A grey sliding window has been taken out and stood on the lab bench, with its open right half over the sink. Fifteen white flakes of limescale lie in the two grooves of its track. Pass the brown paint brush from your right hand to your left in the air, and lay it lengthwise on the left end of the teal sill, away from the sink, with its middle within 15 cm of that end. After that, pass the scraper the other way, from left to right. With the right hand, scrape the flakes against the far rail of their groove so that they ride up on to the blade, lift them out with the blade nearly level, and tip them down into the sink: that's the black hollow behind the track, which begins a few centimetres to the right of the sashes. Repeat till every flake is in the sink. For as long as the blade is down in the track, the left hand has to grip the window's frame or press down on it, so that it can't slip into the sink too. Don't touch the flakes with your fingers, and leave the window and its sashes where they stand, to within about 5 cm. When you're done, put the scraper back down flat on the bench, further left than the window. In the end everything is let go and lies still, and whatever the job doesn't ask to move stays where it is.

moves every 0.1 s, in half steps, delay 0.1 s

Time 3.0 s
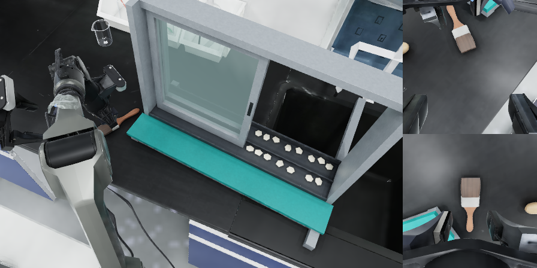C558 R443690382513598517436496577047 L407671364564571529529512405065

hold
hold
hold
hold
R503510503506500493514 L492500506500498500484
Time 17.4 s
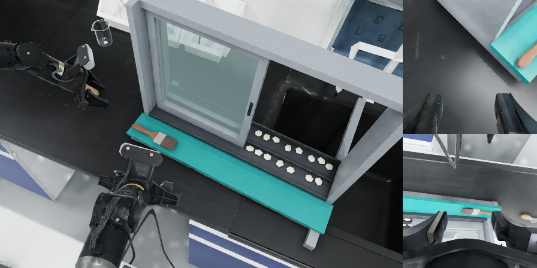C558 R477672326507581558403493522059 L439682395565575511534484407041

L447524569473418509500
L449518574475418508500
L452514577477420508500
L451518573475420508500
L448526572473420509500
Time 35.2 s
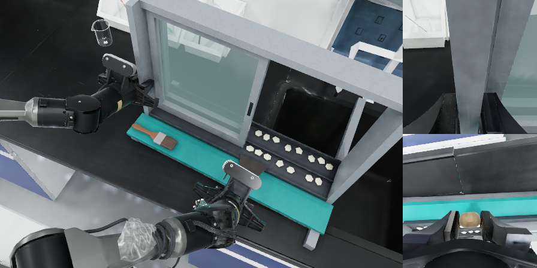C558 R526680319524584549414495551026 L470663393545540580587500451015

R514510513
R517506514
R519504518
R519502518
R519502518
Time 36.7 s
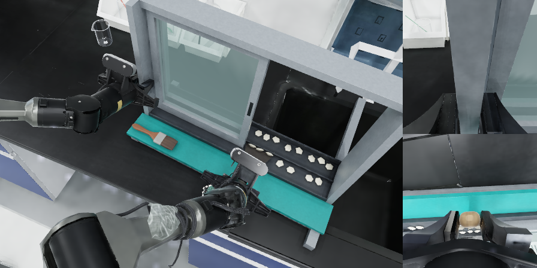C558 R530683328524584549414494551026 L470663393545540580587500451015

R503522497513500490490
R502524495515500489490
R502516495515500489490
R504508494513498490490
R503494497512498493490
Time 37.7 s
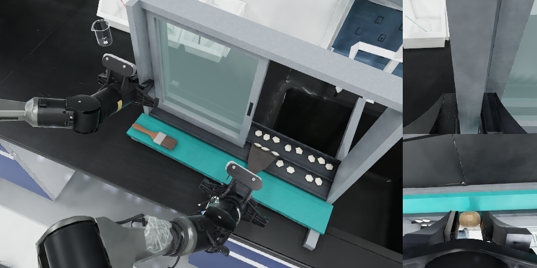C558 R531684326534573559415497552026 L470663393545540580587500451015

R492488508503494503490
R492490508503494503490
R494490507503494503490
R495488509504494500490
R496490506
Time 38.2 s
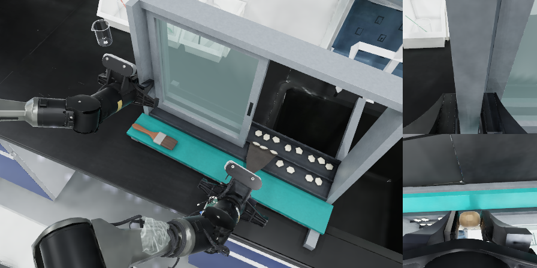C558 R530683326532573560414496551026 L470663393545540580587500451015

R497494503
hold
hold
hold
hold
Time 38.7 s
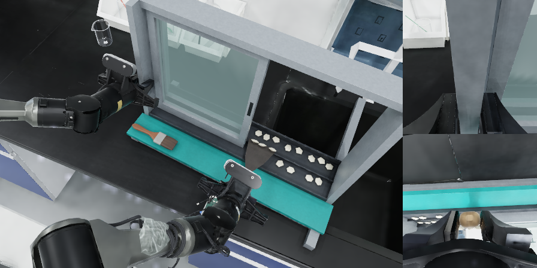C558 R530683326531572561414495550026 L470663393545540580587500451015

R515496500
R530492498
R546488496
R552492495
R554494494
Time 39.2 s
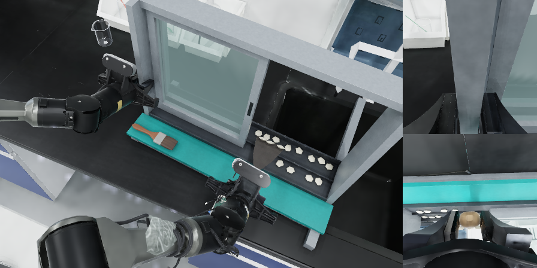C558 R536679326533571562413497550026 L470663393545540580587500451015

R555494496
R555494502
R556492509501502502490
R551494517
R550496524
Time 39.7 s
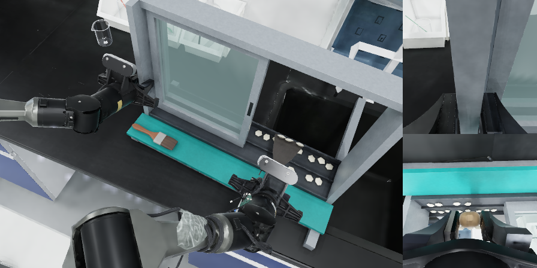C558 R548677327532571562413497549026 L470663393545540580587500451015

R545498533499504503490
R541498539
R538498543
R540496544
R534482540489504505490
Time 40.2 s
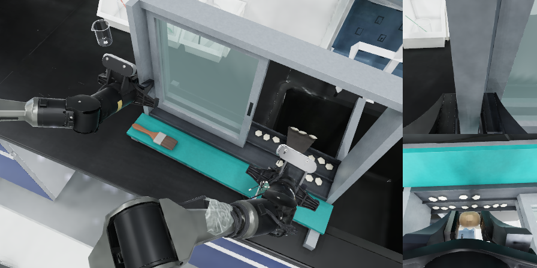C558 R556677333531572562413495549026 L470663393545540580587500451015

R526466535478504509490
R518454527469504513490
R513450520463506516490
R513450516465506515490
R514452513470508511490
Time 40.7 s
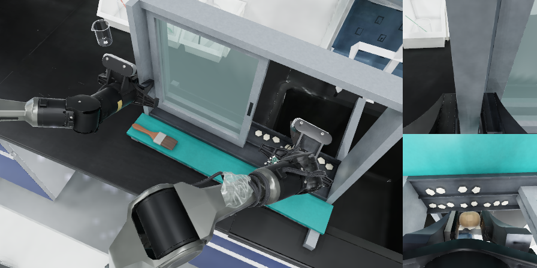C558 R561671340520586547413494549026 L470663393545540580587500451015

R511466511482506503490
R508476508494504496490
R498488490506504489490
R490492472513502484490
R479492450518502481490
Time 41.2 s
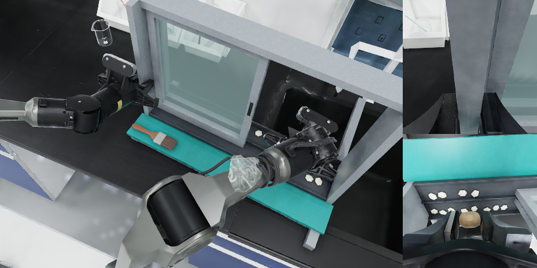C558 R559670339513593535414493551026 L470663393545540580587500451015

R480488437523502477490
R477486431521504478490
R475490430515504480490
R472494429513504484490
R469498428509504485490
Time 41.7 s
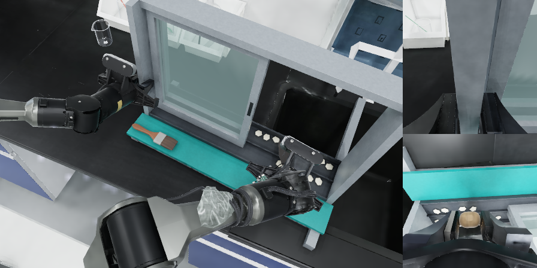C558 R550671324517588544413492550026 L470663393545540580587500451015

R469502428507504486490
R469506428508506488490
R481522450506506489490
R491536469505504491490
R503540488503504492490
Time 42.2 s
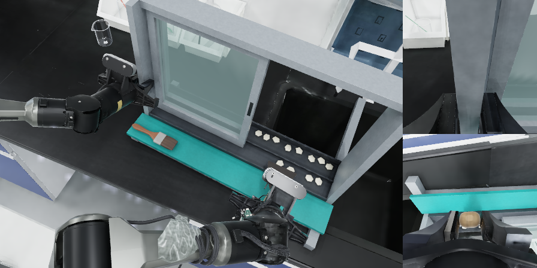C558 R542673310520586547413494549026 L470663393545540580587500451015

R508538494504506494490
R513526499502506495490
R511518500501506497490
R511512500501506497490
R509512501502506499490
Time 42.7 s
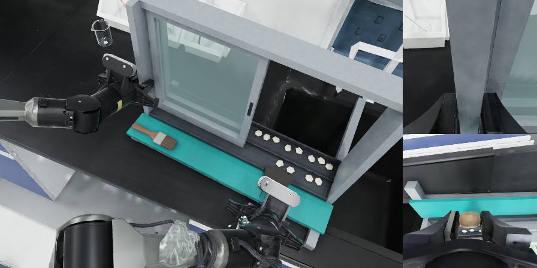C558 R542677309522585548413496548026 L470663393545540580587500451015

R506512499502506499490
R506512499502508499490
R506510499
R504506500
hold
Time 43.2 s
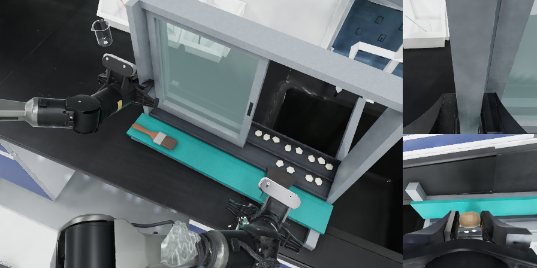C558 R543679309524584548414496551026 L470663393545540580587500451015

hold
hold
hold
R504508505
R508516508
R509516511
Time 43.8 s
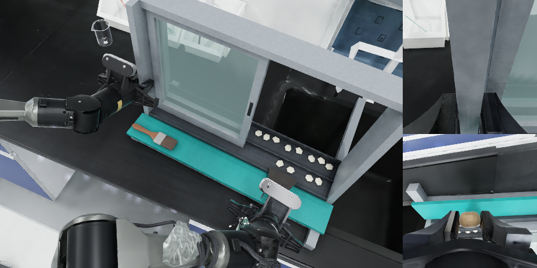C558 R543679309525584548415496552026 L470663393545540580587500451015

R508512514
R507506517
R509502516
R509498516
R512496517
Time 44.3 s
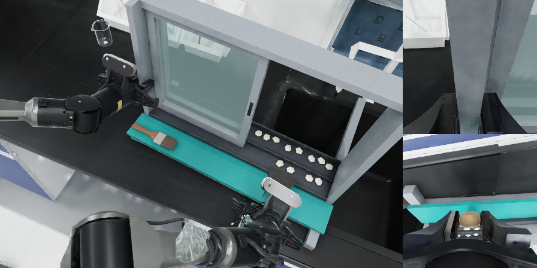C558 R544683311524585547415495552026 L470663393545540580587500451015

R512494519
R514494518500498496490
R514494518
R514494518
R514492518
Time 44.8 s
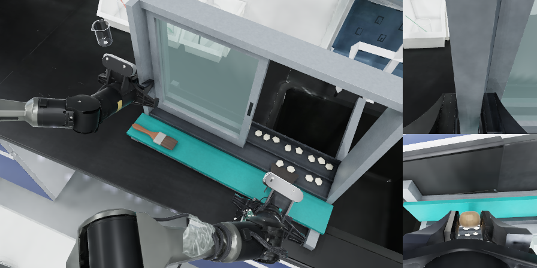C558 R546683314524585548414496551026 L470663393545540580587500451015

R514492518
R514492518
R514492518
R512494517
R508496514499500498490
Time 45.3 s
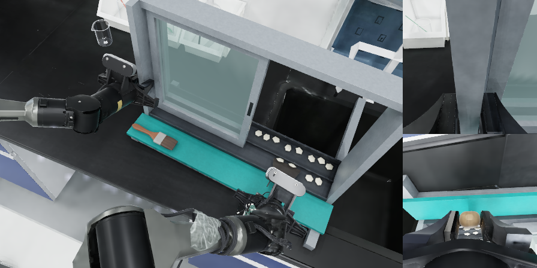C558 R548684317524584548414495551026 L470663393545540580587500451015

R505504507505500496490
R503512501511498491490
R499518498517498488490
R497520499520498487490
R497512499519498488490
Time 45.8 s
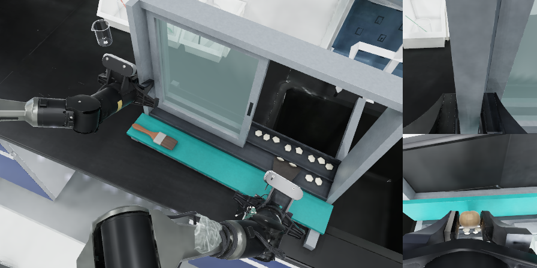C558 R548687318527581553414495551026 L470663393545540580587500451015

R499504498517498488490
R499490498516498491490
R496480502514496492490
R493468503513494494490
R488458507514494496490
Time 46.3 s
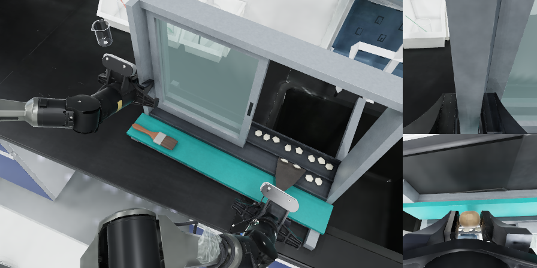C558 R549689316533574558415497553026 L470663393545540580587500451015

R485460511512492497490
R484468513511492500490
R484476513507492501490
R485480511507492501490
R485480511506492499490
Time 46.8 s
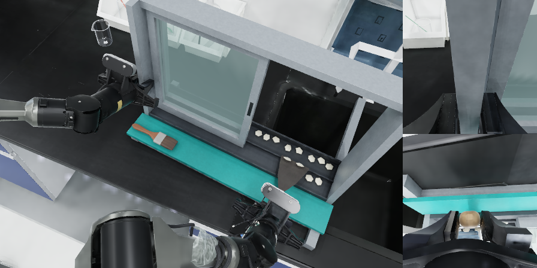C558 R549686315535572560416497554026 L470663393545540580587500451015

R486480513506490499490
R487484510504492500490
R492490508503494501490
R499494503
R503496501
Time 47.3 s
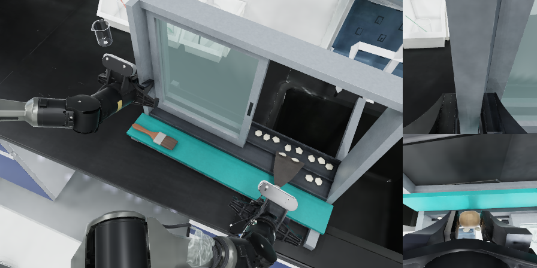C558 R547684317532571562414495550026 L470663393545540580587500451015

R504496500
hold
hold
hold
hold
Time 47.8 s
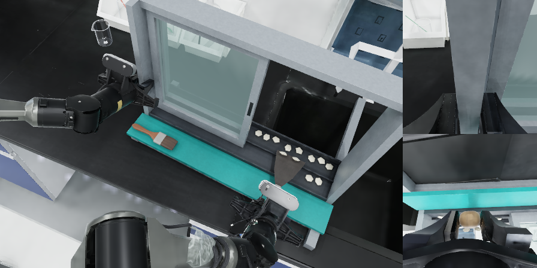C558 R547684317532571563413495550026 L470663393545540580587500451015

hold
R507492510
R516484522498500501490
R524478535
R528480545495500504490
R529488548493502505490
R532492549493502503490
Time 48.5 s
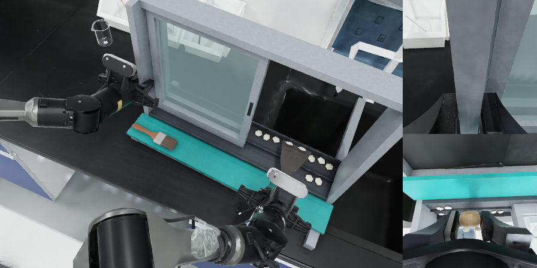C558 R551679323531571563413495549026 L470663393545540580587500451015

R535498550494504501490
R538500549495504498490
R541500550497506497490
R542496552497506497490
R538480543486506502490
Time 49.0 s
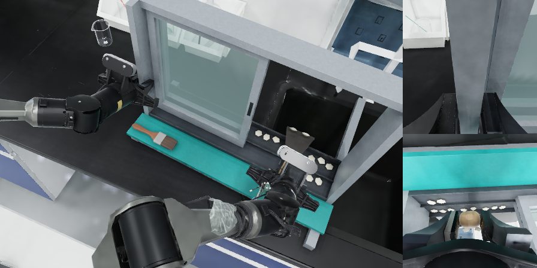C558 R556678333528573562413493548026 L470663393545540580587500451015

R531464532473504507490
R525450522463506511490
R520446515458506514490
R519450514461506510490
R521452513466506508490
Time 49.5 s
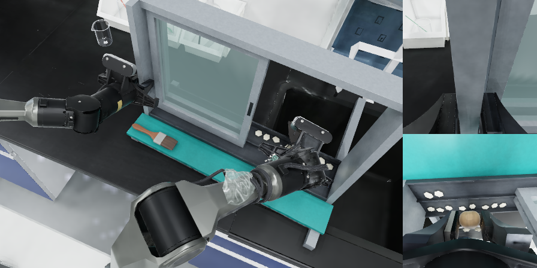C558 R560671340517588544413492549026 L470663393545540580587500451015

R518466512480504500490
R515478509493502494490
R507490491505502487490
R499494477514500481490
R494496455518500477490
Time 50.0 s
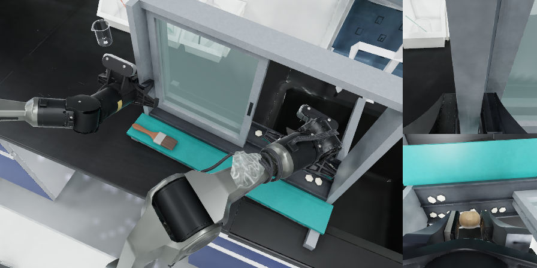C558 R558669339510594531415492552026 L470663393545540580587500451015

R496490441523500473490
R509488431519502474490
R519488427516502476490
R526490424511502480490
R529494420509502481490
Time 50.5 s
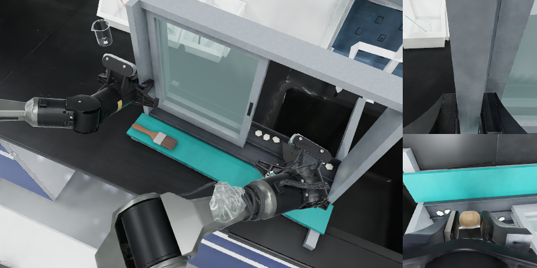C558 R554671324514591540414491551026 L470663393545540580587500451015

R528496418507502482490
R525500417506502484490
R524504420504502485490
R521506421505502487490
R516520445504500489490
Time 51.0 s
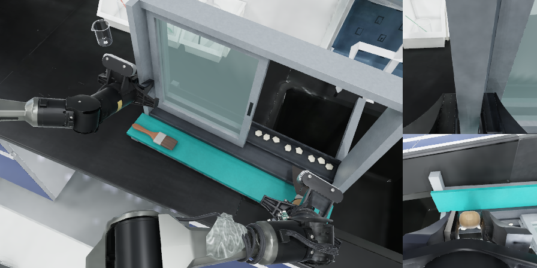C558 R557672306518589543414493551026 L470663393545540580587500451015

R514532468502500490490
R512536488502502490490
R514538496501504493490
R517528499501504493490
R517518499501504493490
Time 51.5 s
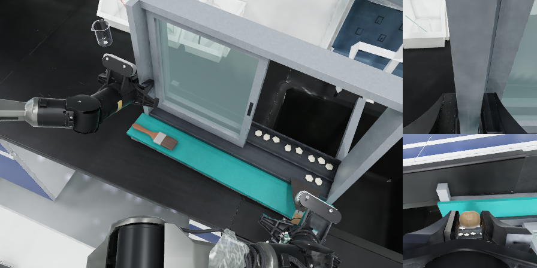C558 R557677300518588544413493549026 L470663393545540580587500451015

R515510500501504493490
R514508498501506493490
R514508498499506494490
R514508498499504494490
R511506500500504496490
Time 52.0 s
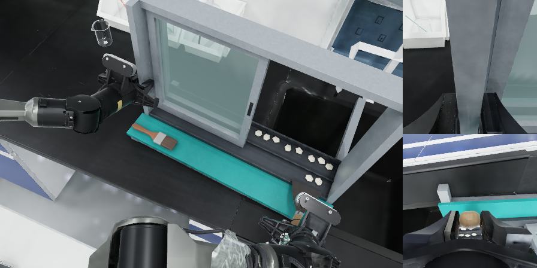C558 R558678300520587544413494550026 L470663393545540580587500451015

R507504501
hold
hold
hold
hold
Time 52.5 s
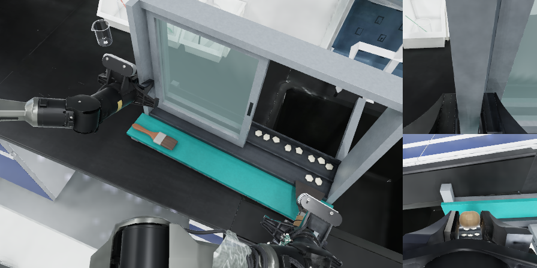C558 R559679300522587544414496551026 L470663393545540580587500451015

R503508503
R508516508
R509516511
R508512514
R507506517499498498490
R507504517
R510500518
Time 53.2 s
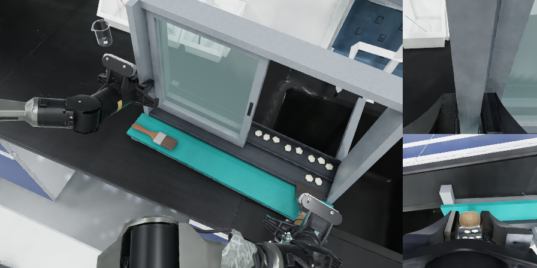C558 R561682301522587544414496551026 L470663393545540580587500451015

R510498518
R511498519
R512496519
R512496517
R513496516
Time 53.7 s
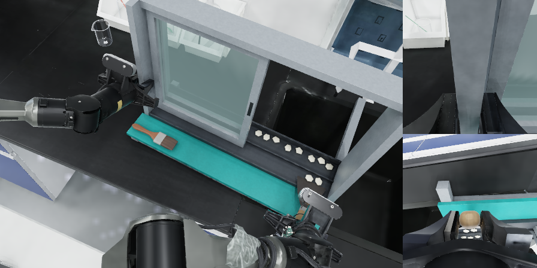C558 R562683304522587544414496551026 L470663393545540580587500451015

R513494516
R513494516
R513494516
R513494516
R511496515
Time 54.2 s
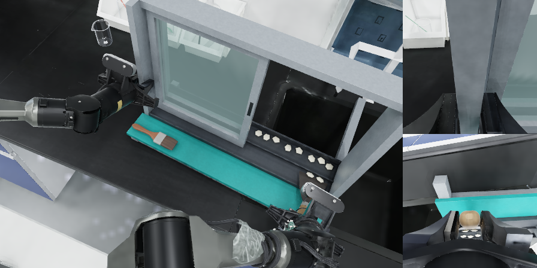C558 R564683308521587545414495551026 L470663393545540580587500451015

R506498515
R502508506506498493490
R501516497513498490490
R500522496519498488490
R499524498520498487490
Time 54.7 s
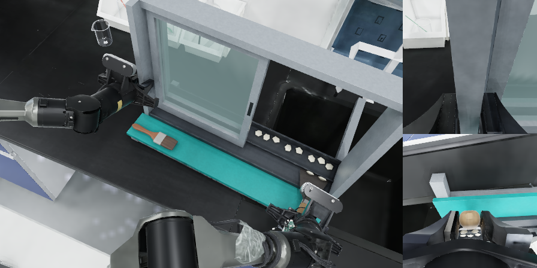C558 R564686309524584548414495551026 L470663393545540580587500451015

R497516499519498488490
R499506498517498488490
R499492498515498489490
R497482499514498492490
R494472501513498494490
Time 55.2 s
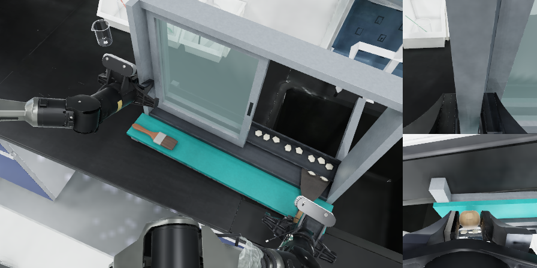C558 R564689308530577556414496551026 L470663393545540580587500451015

R492462501511496495490
R489464505510496498490
R489470509508494499490
R489476509506494499490
R489478509506494499490
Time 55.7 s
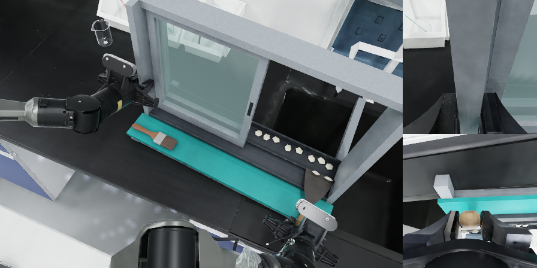C558 R565687307533574559415497552026 L470663393545540580587500451015

R489478509506494499490
R489478509506494499490
R491484508504496500490
R494490507
R499496503
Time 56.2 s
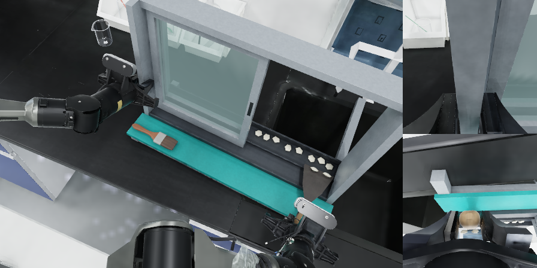C558 R564685308532573561414496550026 L470663393545540580587500451015

hold
hold
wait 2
R495494513
R489488524499500503490
R484482539
